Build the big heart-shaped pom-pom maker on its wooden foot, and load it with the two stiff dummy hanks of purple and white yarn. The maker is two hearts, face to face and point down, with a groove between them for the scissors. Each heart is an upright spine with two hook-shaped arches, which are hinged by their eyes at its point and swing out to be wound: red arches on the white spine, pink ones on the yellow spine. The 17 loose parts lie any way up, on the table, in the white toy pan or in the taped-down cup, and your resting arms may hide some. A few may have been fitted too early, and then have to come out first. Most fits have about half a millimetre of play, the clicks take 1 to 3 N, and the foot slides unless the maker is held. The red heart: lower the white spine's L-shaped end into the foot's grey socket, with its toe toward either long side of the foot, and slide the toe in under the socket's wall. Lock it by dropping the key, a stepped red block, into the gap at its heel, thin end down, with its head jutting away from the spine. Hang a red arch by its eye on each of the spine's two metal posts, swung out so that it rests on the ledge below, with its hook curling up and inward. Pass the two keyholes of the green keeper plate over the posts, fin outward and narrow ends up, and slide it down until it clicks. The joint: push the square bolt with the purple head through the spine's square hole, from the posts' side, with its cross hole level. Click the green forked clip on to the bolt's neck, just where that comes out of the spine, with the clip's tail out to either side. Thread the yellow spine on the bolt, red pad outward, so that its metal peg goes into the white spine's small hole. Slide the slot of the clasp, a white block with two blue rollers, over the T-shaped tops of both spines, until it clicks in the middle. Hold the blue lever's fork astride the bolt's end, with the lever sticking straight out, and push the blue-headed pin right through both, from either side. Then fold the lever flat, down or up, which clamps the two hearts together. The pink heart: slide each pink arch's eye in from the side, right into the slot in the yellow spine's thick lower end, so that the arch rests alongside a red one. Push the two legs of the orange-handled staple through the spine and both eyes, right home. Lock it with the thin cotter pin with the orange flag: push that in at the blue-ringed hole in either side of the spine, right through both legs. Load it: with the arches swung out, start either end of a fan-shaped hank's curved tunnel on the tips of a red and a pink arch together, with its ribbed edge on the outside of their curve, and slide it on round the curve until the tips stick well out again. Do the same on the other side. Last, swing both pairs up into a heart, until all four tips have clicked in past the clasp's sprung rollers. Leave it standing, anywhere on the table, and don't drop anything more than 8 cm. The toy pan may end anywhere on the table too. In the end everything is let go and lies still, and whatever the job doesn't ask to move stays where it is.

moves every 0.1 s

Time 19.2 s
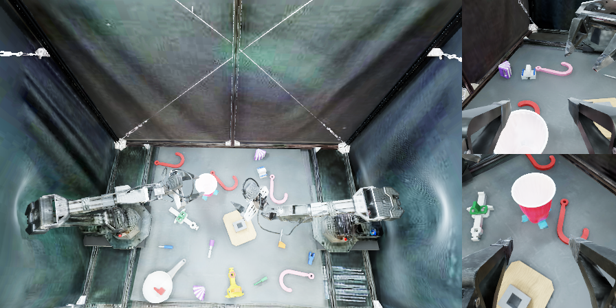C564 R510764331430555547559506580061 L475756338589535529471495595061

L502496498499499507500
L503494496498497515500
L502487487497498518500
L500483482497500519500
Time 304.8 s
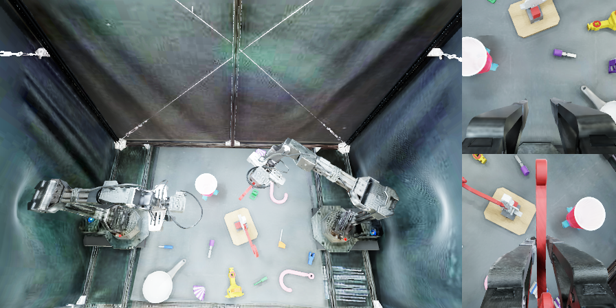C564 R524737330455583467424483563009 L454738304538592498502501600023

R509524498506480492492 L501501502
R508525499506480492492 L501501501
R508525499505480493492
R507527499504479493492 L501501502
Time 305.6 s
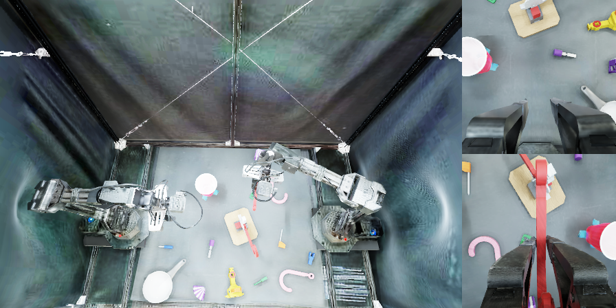C564 R530753330484592464402488513009 L454738304538592498502501600023

R503534501501479493492 L501501502
R501539500500479493492
R499543501500478493492 L501501501
R497546501499481493492 L501501502
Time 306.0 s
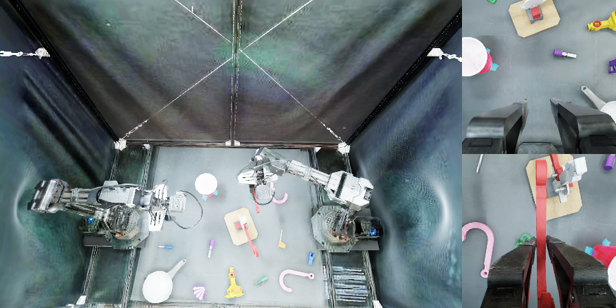C564 R530763330497593464401492489009 L454738304538592498502501600023

R495546501499484494492 L501501502
R495543502499486495492
R494543502499489496492 L501501502
R493542502499492496492
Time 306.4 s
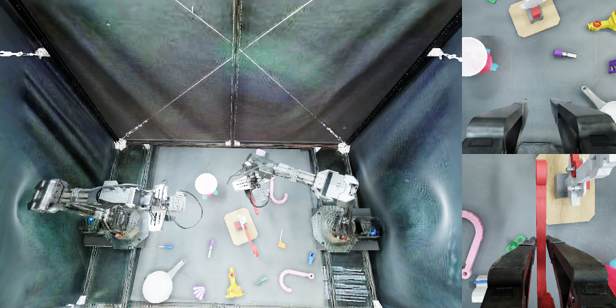C564 R528777331507593463404496471009 L454738304538592498502501600023

R493541502499494496491 L501501502
R495533500499495497491
R494526500499497498491
R494522499
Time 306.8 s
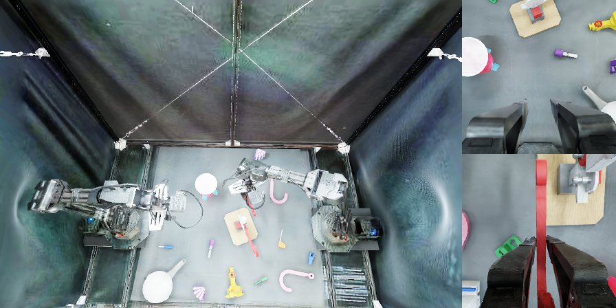C564 R525789332511592463406498465010 L454738305538592499502500600023

R494520499
R495517498
R497511498
R497507497
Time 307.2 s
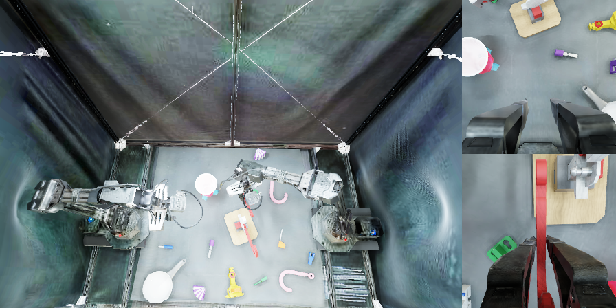C564 R522793332511592463406498465010 L454739305538592499502500600023

R495505495
R494504495
R495504495
R496504496
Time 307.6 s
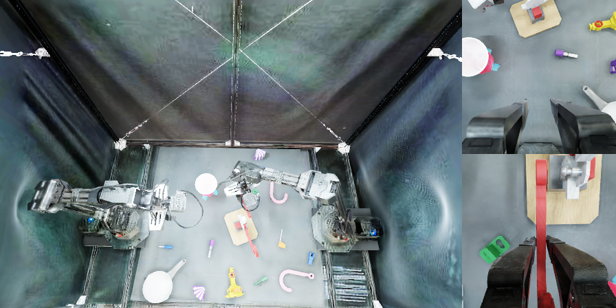C564 R520793331511592464407497464010 L454738305538592499502500600023

R497504496
R499504497
R501504498
R502504498
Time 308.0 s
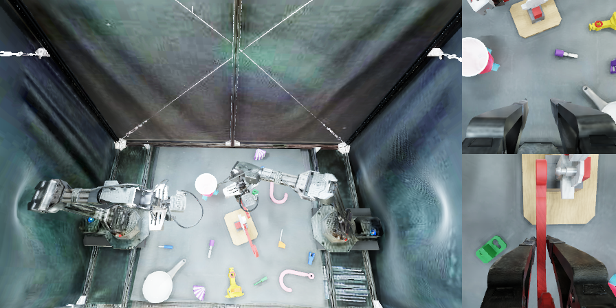C564 R519793330511592463407497464010 L454738305538592499502500600023

R502504498
R501502498
R501502499
R501501499
R501502499
hold
hold
hold
R501501499
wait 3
R499503499500499499491
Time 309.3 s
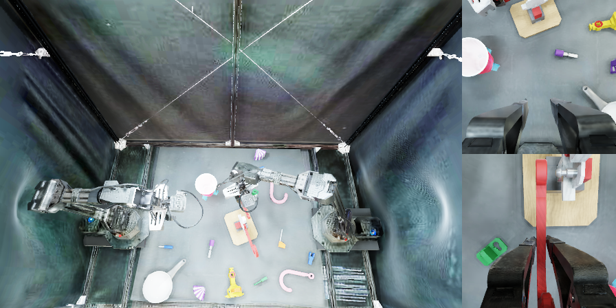C564 R519794330512592463407498464010 L454738305538592499502500600023

R498504497
R495504496500499498491
R496502497
R498501500
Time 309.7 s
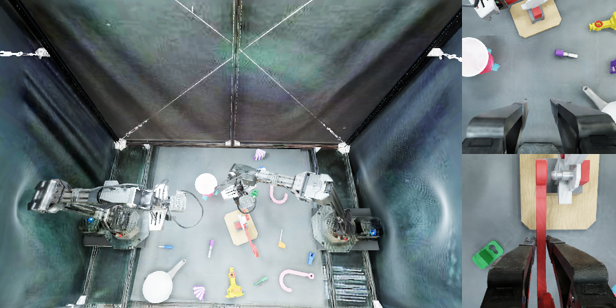C564 R518795328515592463407500463010 L454738305538592499502500600023

hold
hold
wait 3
R498500500
R496500500
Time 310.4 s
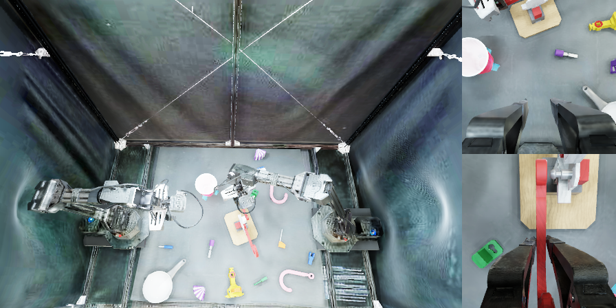C564 R517795329515592463407500463010 L454738305538592499502500600023

R496499500
R495499498
R495500498
R495500496
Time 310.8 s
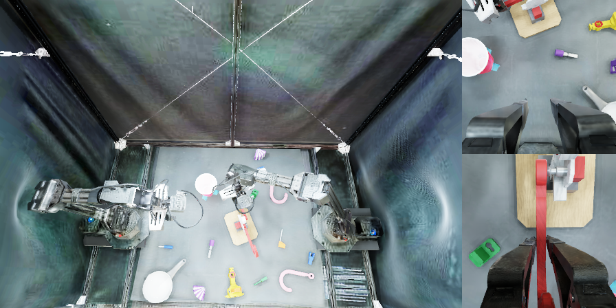C564 R516795329515592463407500464010 L454738305538592499502500600023

R497499497
R498499497
R499499498
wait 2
R496499498
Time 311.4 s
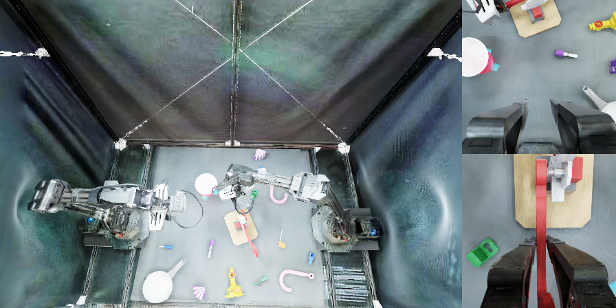C564 R515795328515592463407501463009 L454738305538592499502500600023

R493500497
R492500495
R492499495
R492499495
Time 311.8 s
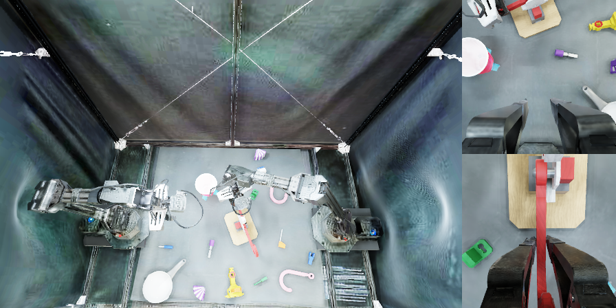C564 R513795327515592463407501464009 L454738305538592499502500600023

R492499495499500501491
R495499497
R497499498
R498499498
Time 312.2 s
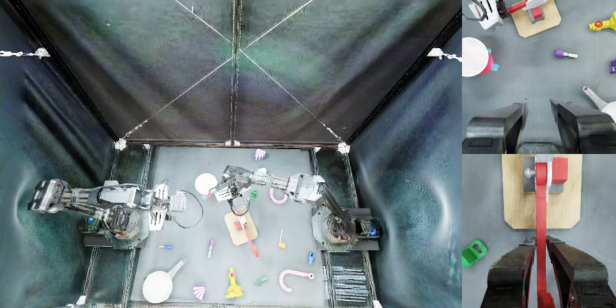C564 R511795326514592462407500464009 L454738305538592499502500600023

hold
R499499499
hold
R499499499
R499499499
R499499499
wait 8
R500499501
R500499501500500500520
R500499501501500500520
R501499501501500500515
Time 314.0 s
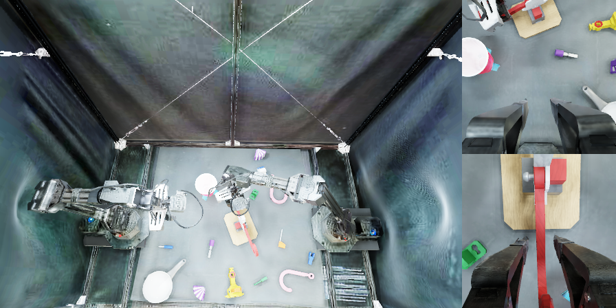C564 R511795326514591462407499464027 L454738305538592499502500600023

R501499501
R501499503
R502499502
R502499502
R502499503
R502499502
R502499502
R502499503
R502499503
R502499502
R502499502
R502499502
R501499502
R502499502
R502499502
R502499502
R502499503
R502499502
R499484508
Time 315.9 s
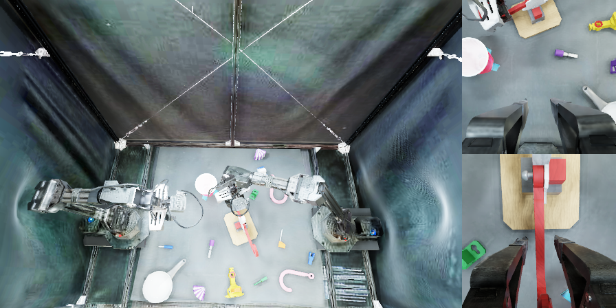C564 R511795326514592462407499464028 L454738305538592499502500600023

R497470514
R497460514
R500458513
R501456510
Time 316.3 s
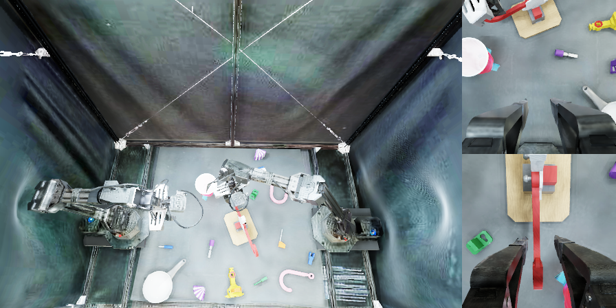C564 R509782328515592463407500463028 L454738305538592499502500600023

R502454508
R503462509502507499500
R504472509504513497500
R506480512506518496500
